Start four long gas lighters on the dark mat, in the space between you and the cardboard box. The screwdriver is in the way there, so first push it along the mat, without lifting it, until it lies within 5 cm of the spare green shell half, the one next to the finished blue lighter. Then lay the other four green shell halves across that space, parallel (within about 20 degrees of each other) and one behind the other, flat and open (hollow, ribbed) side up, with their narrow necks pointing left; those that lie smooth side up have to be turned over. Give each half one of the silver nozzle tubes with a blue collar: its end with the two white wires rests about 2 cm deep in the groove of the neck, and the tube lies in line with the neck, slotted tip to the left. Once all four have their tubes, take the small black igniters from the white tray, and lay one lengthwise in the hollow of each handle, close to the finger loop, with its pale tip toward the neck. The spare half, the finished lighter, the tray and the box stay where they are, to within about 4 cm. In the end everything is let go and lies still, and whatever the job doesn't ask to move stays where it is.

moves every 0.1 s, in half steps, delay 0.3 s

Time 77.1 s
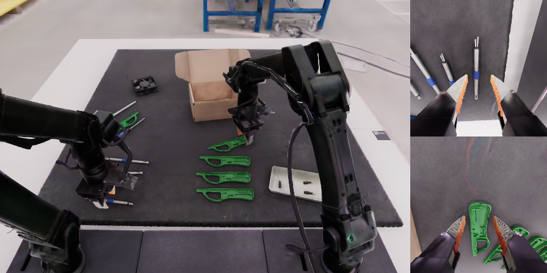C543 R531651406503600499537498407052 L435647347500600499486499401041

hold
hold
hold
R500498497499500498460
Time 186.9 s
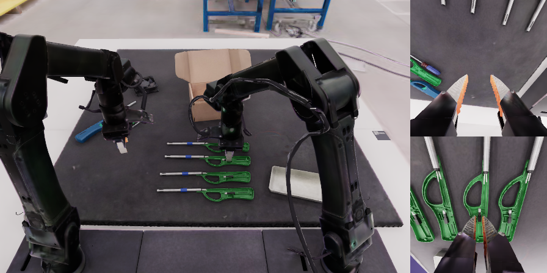C543 R517648384500600500504500600013 L441631381500600499518499402040

R508466494
R510438487499502498515
R514412482499502498515
R519392475503502500532
R522380467504502502524
R530386454504502502536
R538402442500502500524
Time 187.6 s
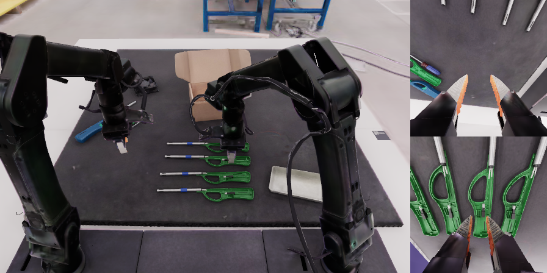C543 R519644382502600497504503600039 L441631381500600499518499402040

R540424435497502500528
R540438435495502497516
R531456452496502498509
R521468468
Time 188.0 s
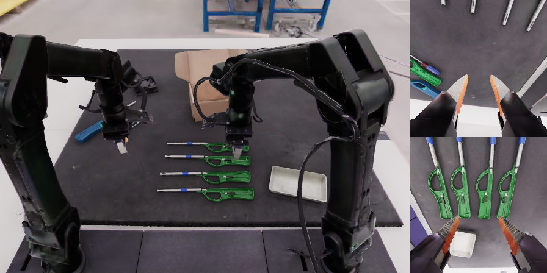C543 R522630377500600501504499600081 L441631381500600499518499402040

R515478478
R514480482
R512480483
R512480486
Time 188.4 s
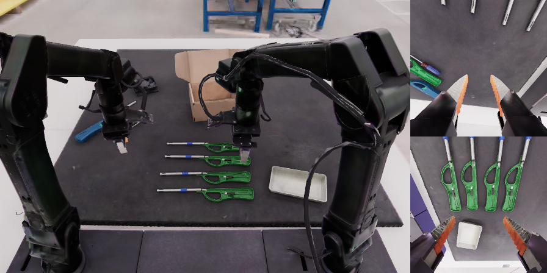C543 R524627373501600499504501600089 L441631381500600499518499402040

R508482488
R507486492
R503494495
hold
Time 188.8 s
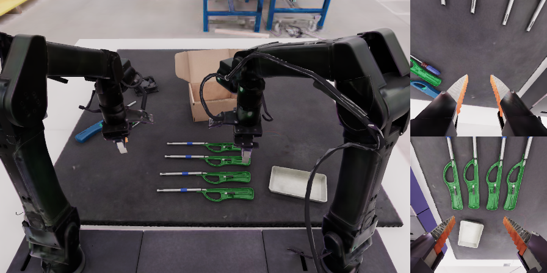C543 R525625372501600499504501600089 L441631381500600499518499402040

hold
hold
hold
hold
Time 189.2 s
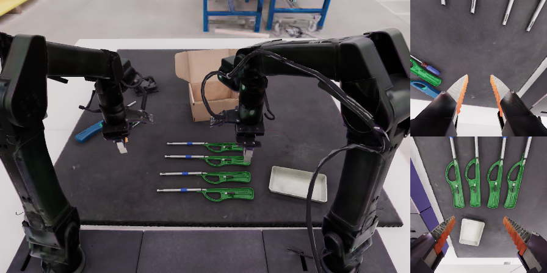C543 R526624371501600499504501600089 L441631381500600499518499402040

hold
hold
hold
hold
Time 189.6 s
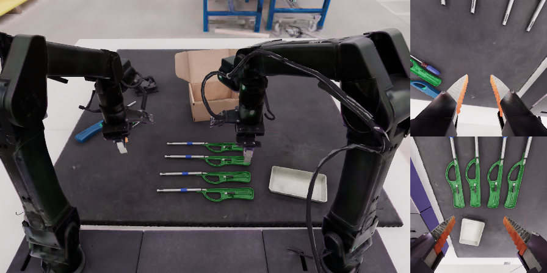C543 R526624371501600499504501600089 L441631381500600499518499402040

hold
hold
hold
hold
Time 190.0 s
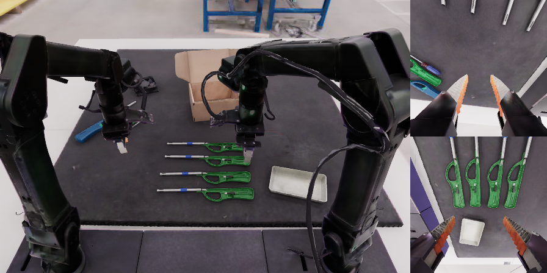C543 R526624371501600499505501600089 L441631381500600499518499402040

hold
hold
hold
hold
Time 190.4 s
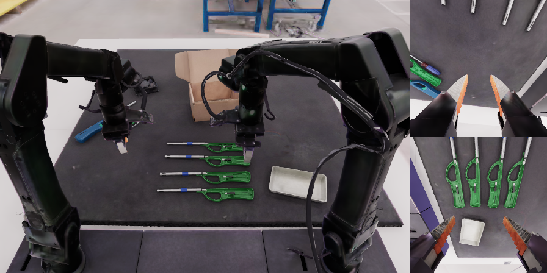C543 R526624371501600499505501600089 L441631381500600499518499402040

done
